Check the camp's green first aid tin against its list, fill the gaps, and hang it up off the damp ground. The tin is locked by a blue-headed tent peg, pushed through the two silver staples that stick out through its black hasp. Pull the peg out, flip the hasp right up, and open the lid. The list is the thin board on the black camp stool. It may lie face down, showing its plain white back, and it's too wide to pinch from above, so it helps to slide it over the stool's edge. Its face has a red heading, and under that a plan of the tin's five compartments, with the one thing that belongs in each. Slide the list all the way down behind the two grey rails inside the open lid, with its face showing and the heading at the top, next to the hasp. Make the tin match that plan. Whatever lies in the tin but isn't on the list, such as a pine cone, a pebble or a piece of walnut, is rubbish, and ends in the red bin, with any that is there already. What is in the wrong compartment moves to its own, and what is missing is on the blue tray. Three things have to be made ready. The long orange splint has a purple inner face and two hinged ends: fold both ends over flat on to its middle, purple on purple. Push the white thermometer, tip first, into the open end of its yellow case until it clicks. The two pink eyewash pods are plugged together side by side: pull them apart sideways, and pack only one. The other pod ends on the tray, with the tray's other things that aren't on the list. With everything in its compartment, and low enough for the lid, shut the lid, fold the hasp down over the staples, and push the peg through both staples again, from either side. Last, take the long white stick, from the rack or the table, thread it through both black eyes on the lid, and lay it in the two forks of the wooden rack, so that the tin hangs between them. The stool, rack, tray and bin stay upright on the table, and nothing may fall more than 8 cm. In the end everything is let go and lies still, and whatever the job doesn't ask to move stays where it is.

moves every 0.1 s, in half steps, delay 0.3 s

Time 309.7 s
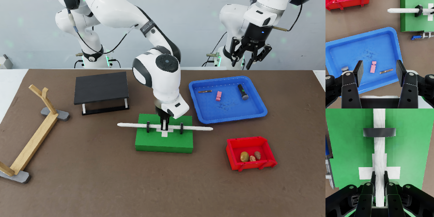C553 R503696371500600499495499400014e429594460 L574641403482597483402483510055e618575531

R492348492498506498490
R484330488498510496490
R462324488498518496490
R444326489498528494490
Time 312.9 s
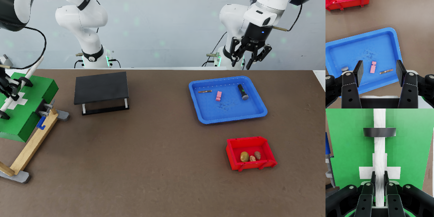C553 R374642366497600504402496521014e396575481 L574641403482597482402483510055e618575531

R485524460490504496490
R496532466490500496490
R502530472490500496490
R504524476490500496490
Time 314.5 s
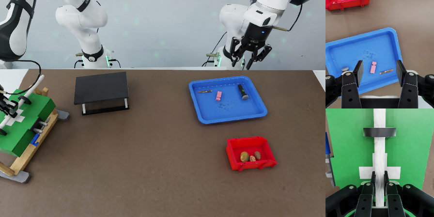C553 R364663363498600503404498527014e394577476 L574641403482597482402483510055e618575531

R502500508
R502506508
R502508504
R502506500
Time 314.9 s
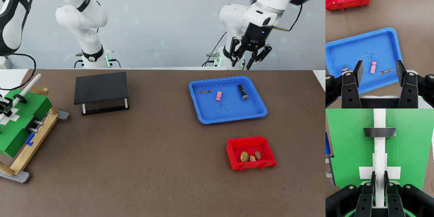C553 R364658361499600500404499527014e394577476 L574641403482597482402483510055e618575531

R500506500
R500506500
R498506500
R498504498
hold
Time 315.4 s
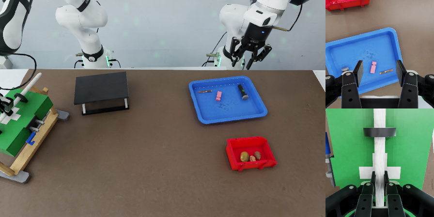C553 R365658362499600502404499527014e394577476 L574641403482597482402483510055e618575531

R500500496
R500500496
R500508496
R500516496
R502534496
R502548498
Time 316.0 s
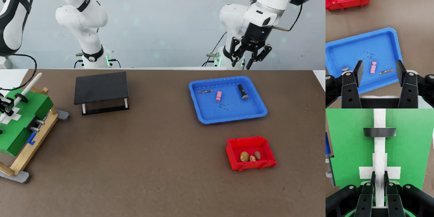C553 R364659362499600502404499527014e394577476 L574641403482597482402483510055e618575531

R504556498
R504560498
R502544496
R502536494
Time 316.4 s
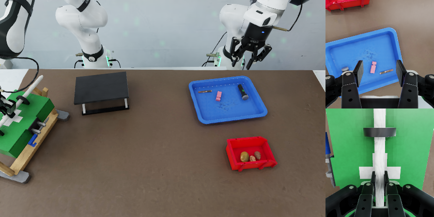C553 R365663362499600501404499527014e394577476 L574641403482597482402483510055e618575531

R502528494
R502526494
R502526496
R500526496
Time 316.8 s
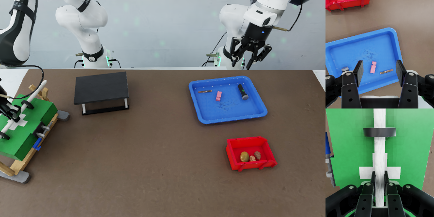C553 R365669362499600501404499527014e395577475 L574641403482597482402483510055e618575531

R500526498
R498522498
R498524500
R496526500
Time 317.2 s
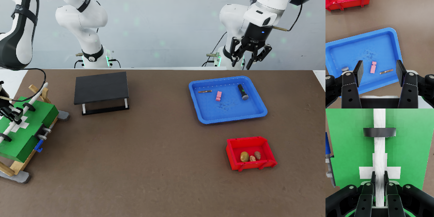C553 R365672361499600501404499527014e395578474 L574641403482597482402483510055e618575531

R496526500
R496530500
R496532500
R496530500
R496530500
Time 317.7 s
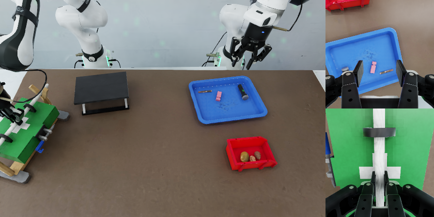C553 R366673361499600500404499527014e395578474 L574641403482597482402483510055e618575531

R496530500
R496530500
R496530500
R496530500
R496530500
R496530500
R496522500
R498514500
R498508500
R500500500
R500500500502502500537
R500500500502502500537
R500500500502502500537
R500504506504502500526
R500510510504502500513
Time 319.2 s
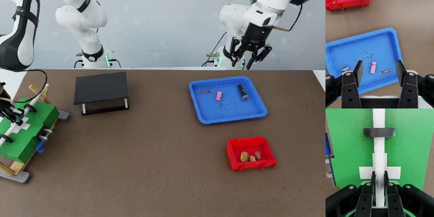C553 R366673361499600500404499527020e395578474 L574641403482597482402483510055e618575531

R502510512
R502510510
R502510510
R502508508
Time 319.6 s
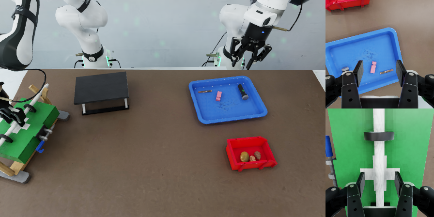C553 R365672360499600499404499527051e395578474 L574641403482597482402483510055e618575531

R502506504
R502504502
hold
hold
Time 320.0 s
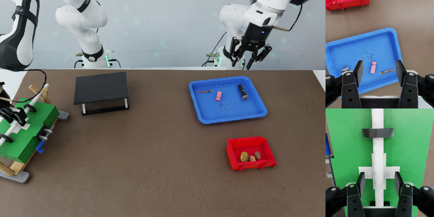C553 R365673361499600500404499528051e395578474 L574641403482597482402483510055e618575531

hold
R498490500
R498480500
R498458498
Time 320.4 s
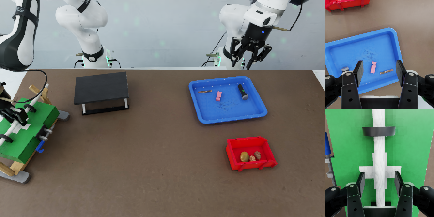C553 R366673361499600501404499528051e395578474 L574641403482597482402483510055e618575531

R498434498
R498408502
R500392508
R502376522
R504368532
R503364540
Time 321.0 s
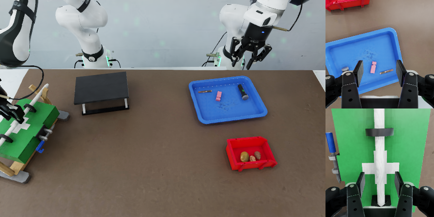C553 R366667361500600501404500528051e395577475 L574641403482597482402483510055e618575531

R503364542
R502390536
R502414528
R498450518
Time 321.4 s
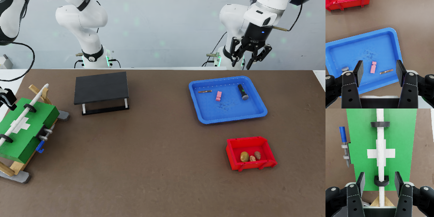C553 R367649364501600501404501528051e394575479 L574641403482597482402483510055e618575531

R496476510
R494490506
R494492506
R496492504
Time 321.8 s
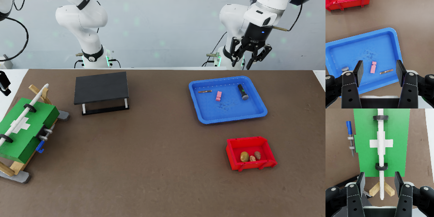C553 R368637368501600500404501528051e395574484 L574641403482597482402483510055e618575531

R498492504
R500494502
R502494502
R502496502
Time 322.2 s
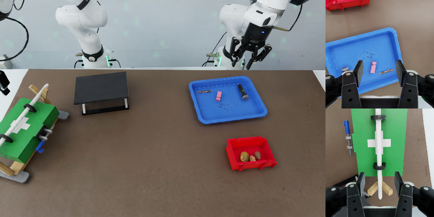C553 R367637368499600501404499528051e395574484 L574641403482597482402483510055e618575531

hold
hold
hold
hold
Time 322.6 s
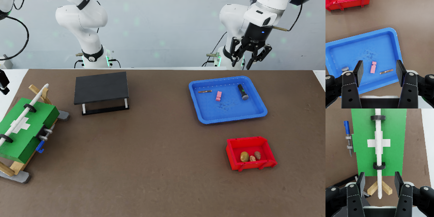C553 R367636368499600501404499528051e395574484 L574641403482597482402483510055e618575531

hold
hold
hold
hold
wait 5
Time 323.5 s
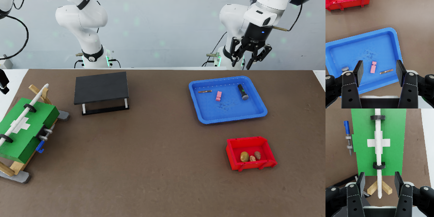C553 R367636368499600501404499528051e395574484 L574641403482597482402483510055e618575531

hold
hold
hold
hold
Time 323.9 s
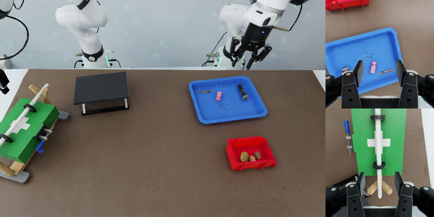C553 R367636368499600501404499528051e395574484 L574641403482597482402483510055e618575531

done
